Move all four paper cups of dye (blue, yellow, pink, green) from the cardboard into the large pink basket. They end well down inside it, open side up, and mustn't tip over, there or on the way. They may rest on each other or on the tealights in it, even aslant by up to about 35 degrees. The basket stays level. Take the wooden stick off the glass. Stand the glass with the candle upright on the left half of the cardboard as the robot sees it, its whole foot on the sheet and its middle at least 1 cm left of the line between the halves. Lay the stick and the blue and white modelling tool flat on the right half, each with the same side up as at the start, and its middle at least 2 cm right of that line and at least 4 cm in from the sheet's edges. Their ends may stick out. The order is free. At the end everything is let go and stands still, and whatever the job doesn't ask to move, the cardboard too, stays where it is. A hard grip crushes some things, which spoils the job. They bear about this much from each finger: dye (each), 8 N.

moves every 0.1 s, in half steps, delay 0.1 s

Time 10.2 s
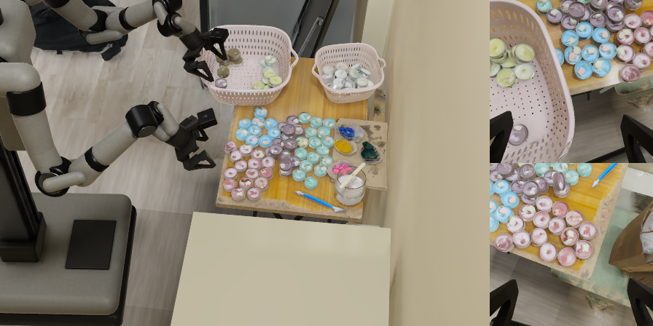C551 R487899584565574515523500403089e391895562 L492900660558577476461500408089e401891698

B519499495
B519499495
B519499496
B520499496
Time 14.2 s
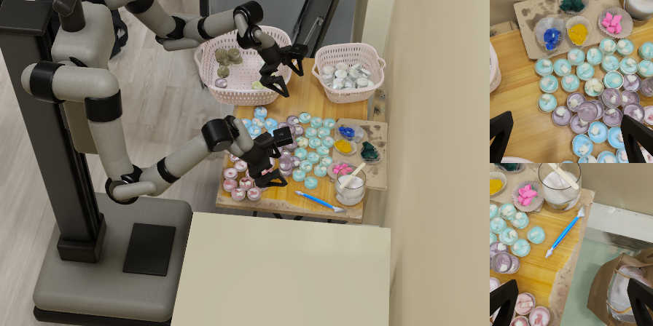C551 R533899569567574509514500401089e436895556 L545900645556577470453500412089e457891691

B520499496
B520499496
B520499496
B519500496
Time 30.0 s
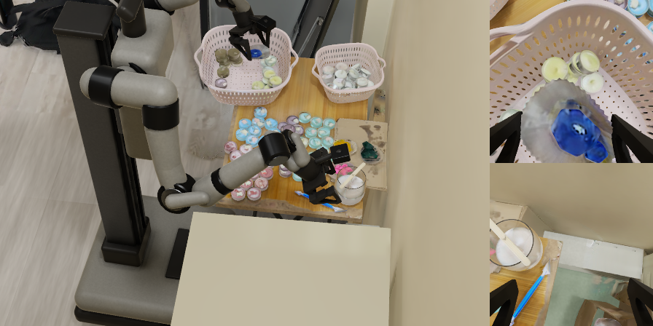C551 R566899556567574505508500400089e468895549 L519910688535586464430499429071e450798715

L496494509
L495494507
L490498510500498498500
L490498512
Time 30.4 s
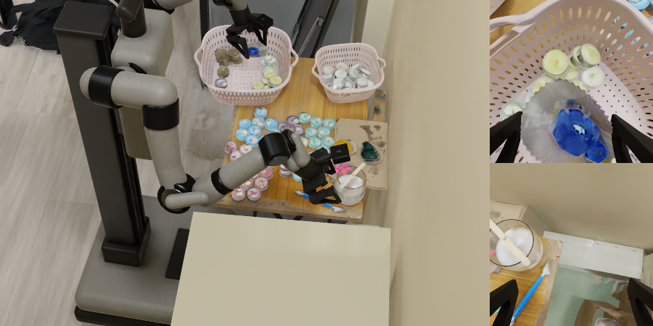C551 R566899556567574505508500400089e468895549 L517910689536587465431500428071e447798715

L498496509e482504501
L503494506e485506505
L504494499
hold
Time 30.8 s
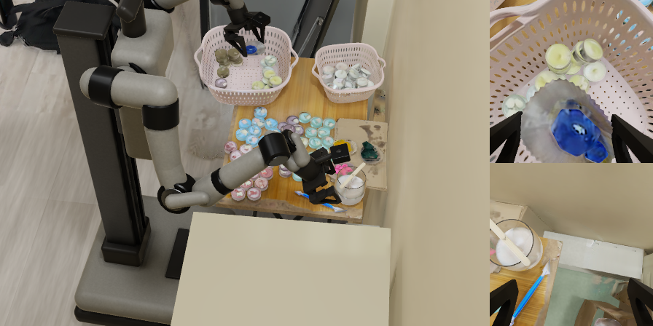C551 R566899556567574505508500400089e468895549 L516909691537586466432500427071e444798715

hold
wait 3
L496522503500496502500
L493546507500490502500
L490566512500484500500
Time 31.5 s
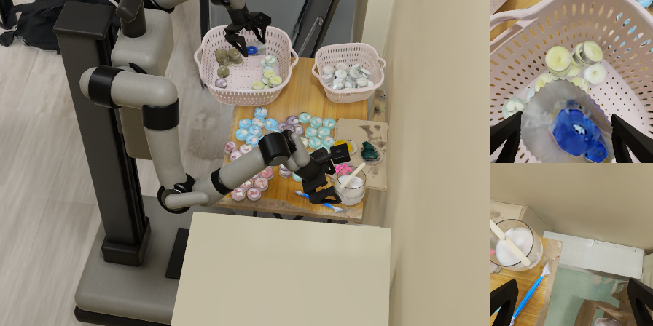C551 R566899556567574505508500400089e468895549 L517911691538586466432501427071e446800716

L483576509498482500500
L485576507498482500500
L489552504498488502500
L491544504500490502500
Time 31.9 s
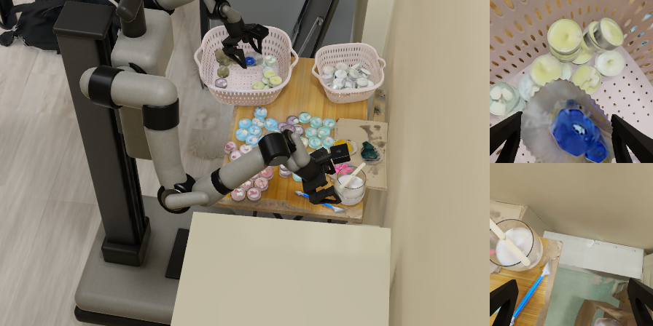C551 R566899556567574505508500400089e468895549 L515924693541586470440501420071e454807720

L495542505500490498500
L491546506500492500500
L490532500498494502500
L494522501
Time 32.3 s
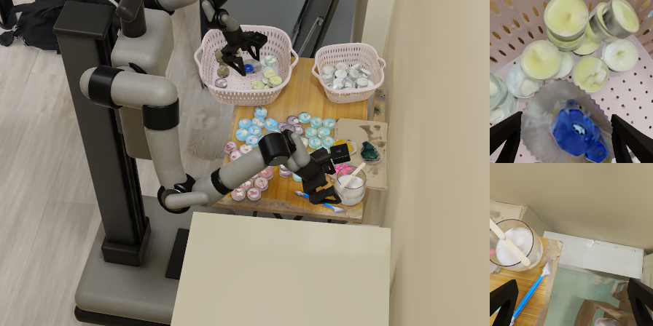C551 R566899556567574505508500400089e468895549 L514932694542586472443501418071e459813722

L496520503
L497522505
L498520502
L498514502
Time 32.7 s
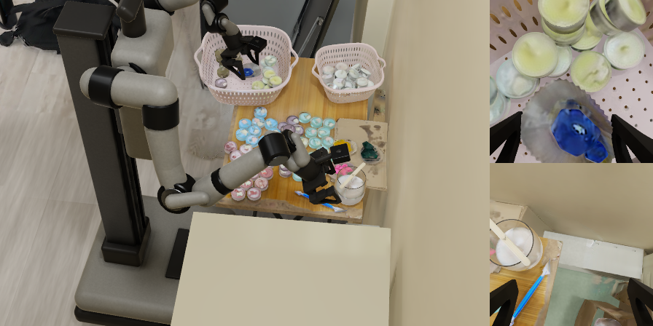C551 R566899556567574505508500400089e468895549 L513936694541587471443500418071e461816723

L499514504
L499514504
L497516505
L498508502500498498516
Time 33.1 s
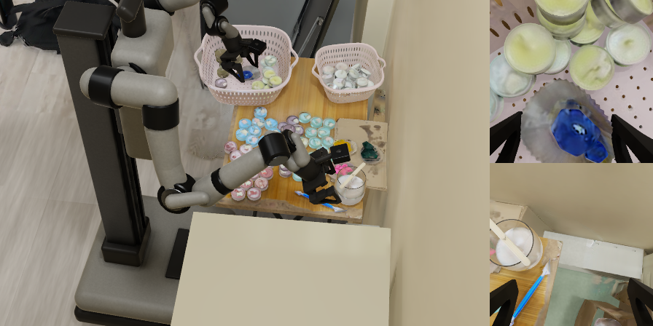C551 R566899556567574505508500400089e468895549 L513938693541587471443499417071e462818724

L499504504502498498516
L499502506502496498511
L499502504
hold
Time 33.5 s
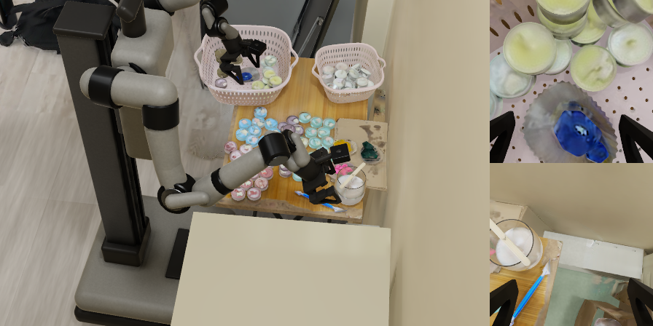C551 R566899556567574505508500400089e468895549 L513939694542586472444500417086e463819724

L497502505
hold
hold
hold
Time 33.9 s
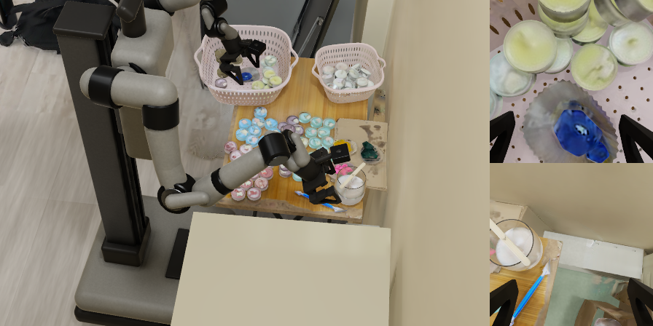C551 R566899556567574505508500400089e468895549 L513939694542586472445500417086e463819724

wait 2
L500490500
L500480500
L502454500
L503434495
L506408497
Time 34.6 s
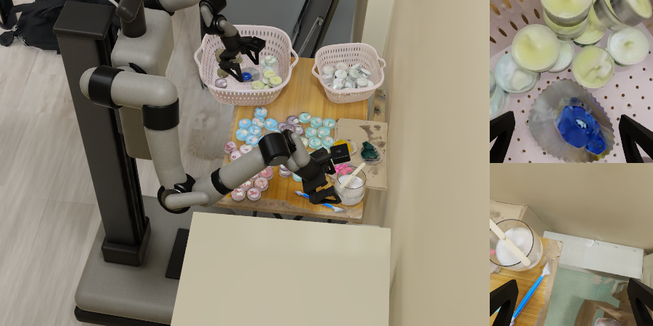C551 R566899556567574505508500400089e468895549 L513935694543586473445501416086e460815723

L504394497
L517400485500502500500
L529414472
L544444453498504500500
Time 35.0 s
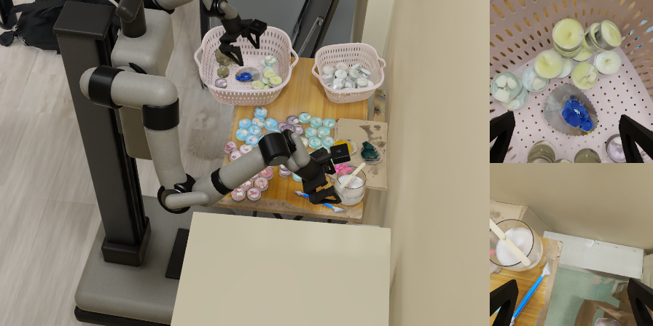C551 R566899556567574505508500400089e468895549 L514917693542587473445501416086e449803718

L548468442498506500500e505524517
L545484445500506500500e516536523
L550486442500506498494
L554490441500506498494
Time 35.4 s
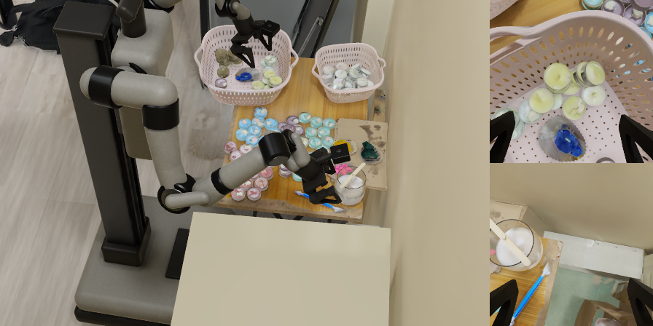C551 R566899556567574505508500400089e468895549 L523912683541587472443500418085e451806720

L556492441
L533496457
L533498457500504500500
L540500454500504502500
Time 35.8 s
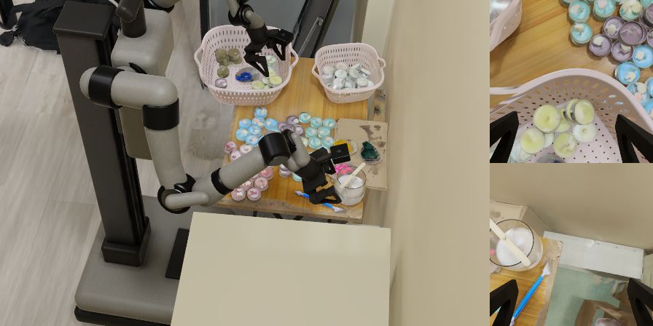C551 R566899556567574505508500400089e468895549 L532911673541586470442500419080e460813723

L554496439500506500500
L532498453
L531500456500504502494
L538500454500504502494
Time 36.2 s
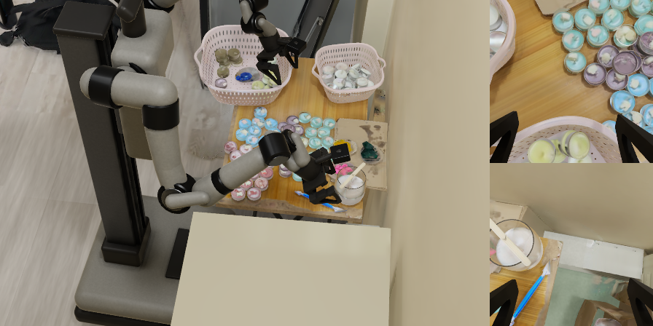C551 R566899556567574505508500400089e468895549 L541910664541586470440501420079e470820723

L550498440500506500500e563526478
L526500455498506502500e545512478
L536488455502506500500
L553480448499506496500
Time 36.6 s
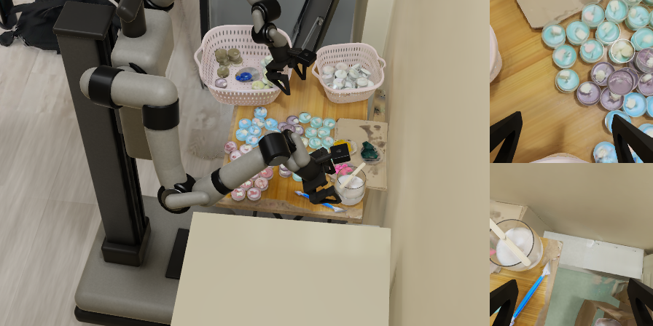C551 R566899556567574505508500400089e468895549 L547913657539587469439499421074e480826720

L554492437500506498500
L528496454
L531500456500504502500
L538506452502504502500
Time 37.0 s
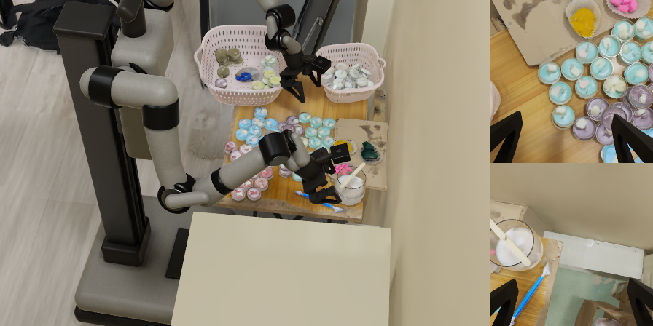C551 R566899556567574505508500400089e468895549 L556911647540586468437500422074e489830715

L552506442500506500500e556518451
L524506453498506502500e536502463
L525510459500506500500
L538512450500508498500
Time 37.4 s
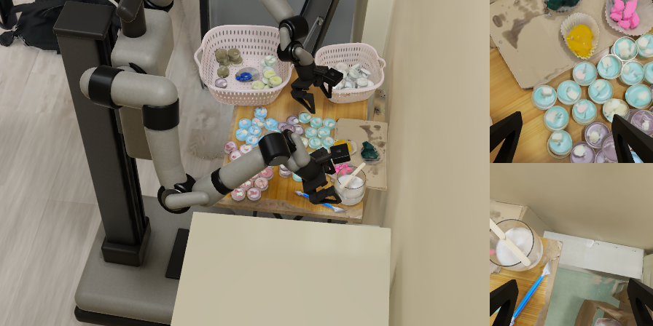C551 R566899556567574505508500400089e468895549 L564915640538587469436500423074e498835709

L541524444498508500500
L520516456496508503500
L509526470499506504494
L512526475501504504494e519506470
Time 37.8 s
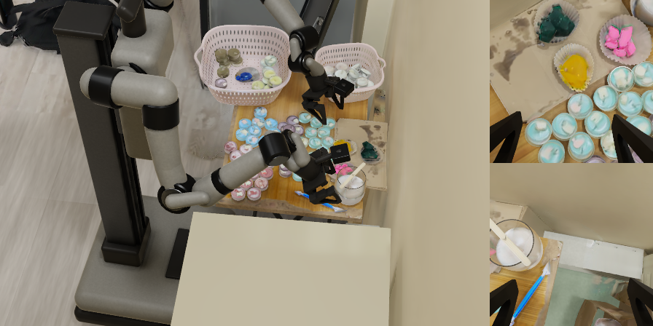C551 R566899556567574505508500400089e468895549 L571918632539586466434501425073e504839702

L514524477e519502468
L507516472498506502500
L515500473498506498500
L515498481
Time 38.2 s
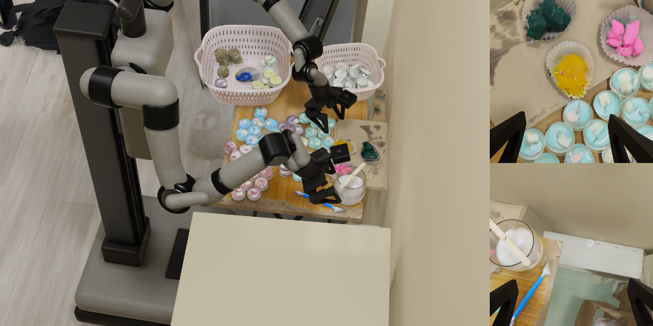C551 R566899556567574505508500400089e468895549 L573925629536587467433500426068e507842697

L509500484
L505500483
L507502484
L507504484498504500500e507490482
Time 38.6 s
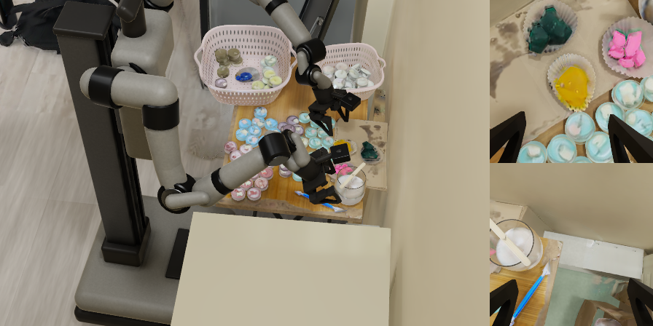C551 R566899556567574505508500400089e468895549 L576925627538587467433501426068e508843695

L504506487e507488484
L499500492
L504486489
L504484491
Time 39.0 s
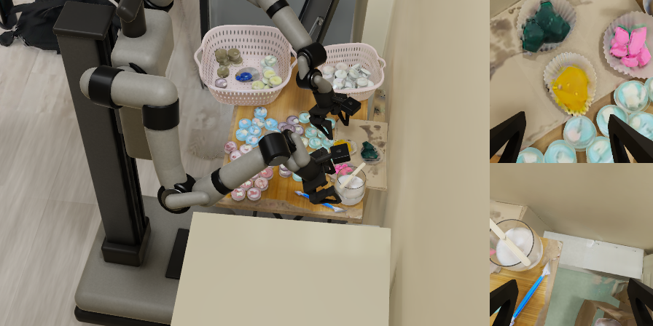C551 R566899556567574505508500400089e468895549 L576928627537587467432501426068e509843693

L502488491
L502488491
L501490496
L499494496
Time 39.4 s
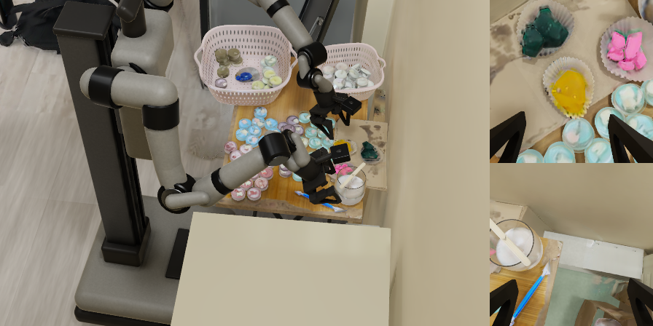C551 R566899556567574505508500400089e468895549 L576927626537587467432501427068e509842693

hold
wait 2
L507510495
L512522490
L515534483
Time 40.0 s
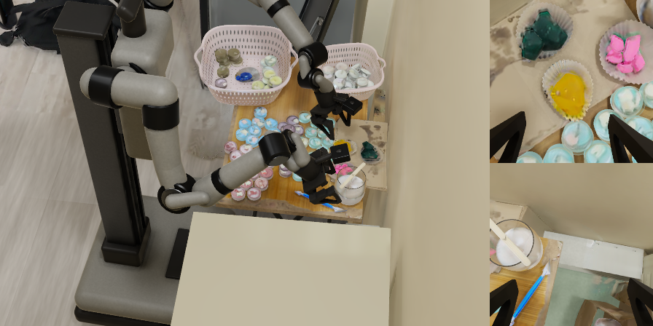C551 R566899556567574505508500400089e468895549 L577927625537587466432500427068e509843692

L513540481
L505542483
L502528487
L502520489
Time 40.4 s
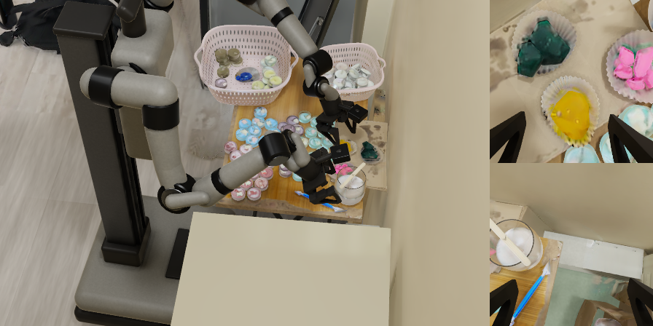C551 R566899556567574505508500400089e468895549 L581932622537587466432501427068e511846687

L503522493
L501524494
L499524494
L499518494
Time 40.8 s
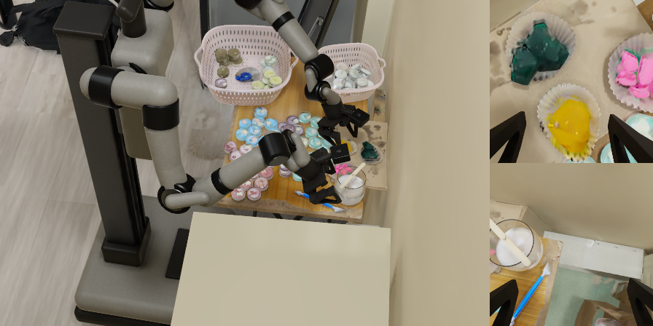C551 R566899556567574505508500400089e468895549 L582935621537586466432501427068e512848685

L499518496
L499520496e503502485
L499520496e503500485
L495514497500502502485
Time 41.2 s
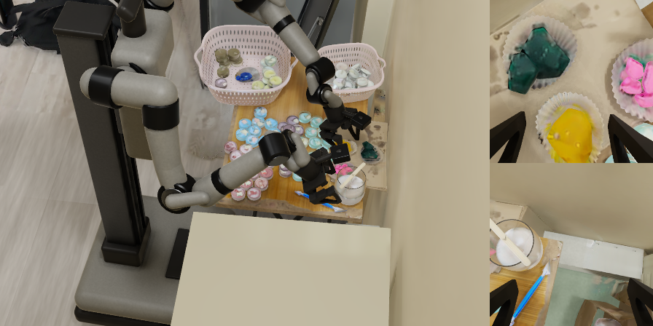C551 R566899556567574505508500400089e468895549 L583937620537586466432500427068e513849683

L499500496500502500485
L500498500500500500491
hold
hold
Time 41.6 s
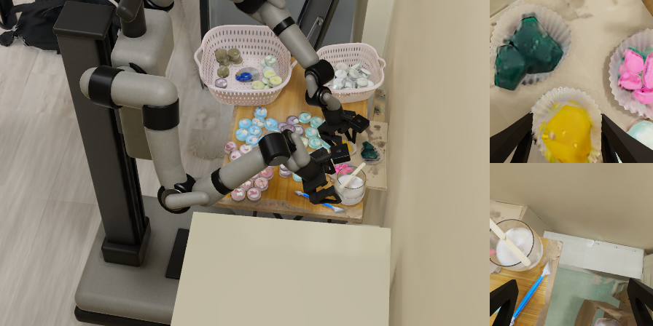C551 R566899556567574505508500400089e468895549 L582939620536587466431500427053e513850682

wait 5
L500500500500500500505
L500500500500500500505
hold
hold
hold
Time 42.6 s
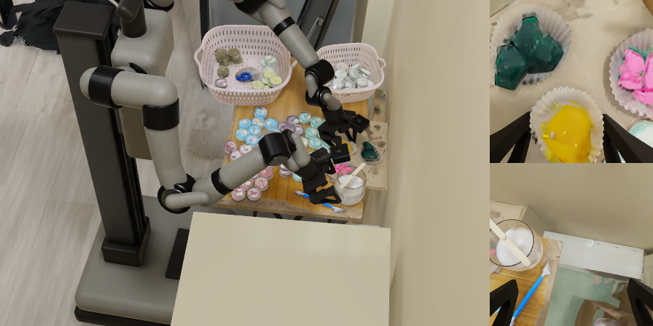C551 R566899556567574505508500400089e468895549 L582939620536587466431500427056e513850682

hold
L500500500500500500495
L500500500500500500495
hold
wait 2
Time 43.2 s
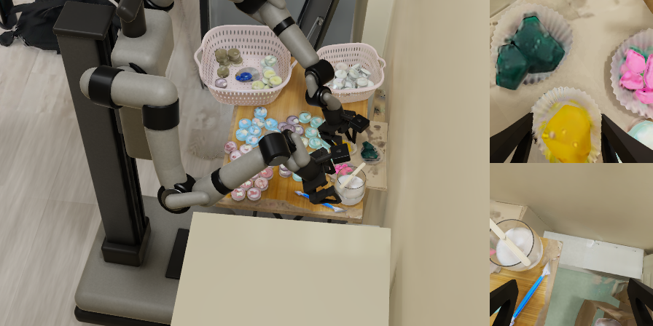C551 R566899556567574505508500400089e468895549 L582939620536587466431500427053e513849683

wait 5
L500492500
L498484502
L493470505500502500500
L492454510
L485436527504510497500
L470430538504518499500
